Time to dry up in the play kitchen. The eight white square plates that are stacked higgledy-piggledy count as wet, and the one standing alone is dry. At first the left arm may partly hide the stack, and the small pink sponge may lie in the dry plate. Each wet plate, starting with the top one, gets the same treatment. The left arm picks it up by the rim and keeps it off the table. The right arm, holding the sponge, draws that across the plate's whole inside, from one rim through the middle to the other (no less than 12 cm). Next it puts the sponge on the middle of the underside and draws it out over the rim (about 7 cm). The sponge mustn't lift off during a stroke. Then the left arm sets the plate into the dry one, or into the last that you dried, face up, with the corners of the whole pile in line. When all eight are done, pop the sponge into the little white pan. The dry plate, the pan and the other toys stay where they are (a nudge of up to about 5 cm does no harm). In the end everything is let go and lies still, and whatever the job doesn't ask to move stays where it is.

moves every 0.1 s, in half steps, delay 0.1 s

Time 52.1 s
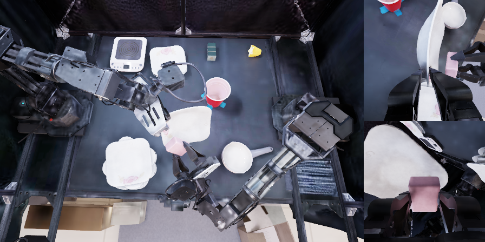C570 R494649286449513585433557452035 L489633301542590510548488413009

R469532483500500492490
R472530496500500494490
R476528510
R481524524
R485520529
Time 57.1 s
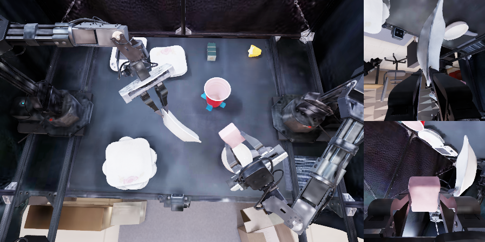C570 R529630288454522586424540449035 L487636306538575446578505563009

R397546533485510508490 L513502548416408540492
R390552542485512510490 L513510558416408540492
R391550546487510511490 L511514563416408540493
R409542541489508509490 L508518560427422535494
R429534536491506508490 L503520555440436529494
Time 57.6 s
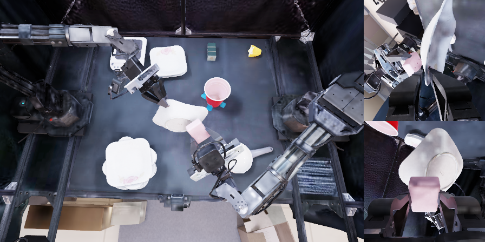C570 R507640296459529586418529451035 L488637313559554440518564575008

R456518523495504505490 L502514542459458520494
R476510510 L503510532476474512494
R491504504 L504506524486486506494
R495502503 L502504521490490505494
R498502501 L502504521490490505494
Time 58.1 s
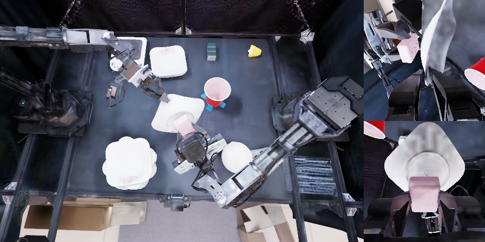C570 R500643299460531586416525452035 L488639316566548443497578563008

L502506521492490506494
L502506521492490506494
L501504517493494504494
L501504511
L501504504
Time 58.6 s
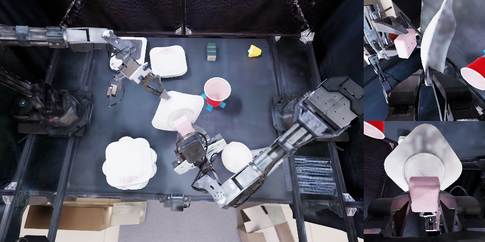C570 R499643299460531586416525452035 L488639319568548444494580560008

L500506500
L501506498
L500504500
hold
hold
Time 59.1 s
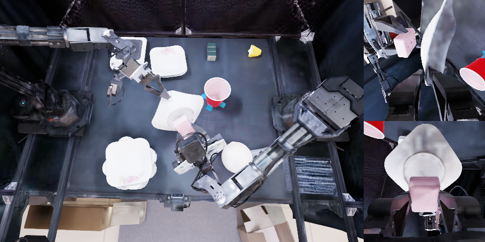C570 R499644299460530586416525452035 L488639319568548444493580559008

hold
R500500500503500505490
R502502499506500508490
R500516500518498518490
R503528505530498525490
R497536518529498521490
R493538531523498515490
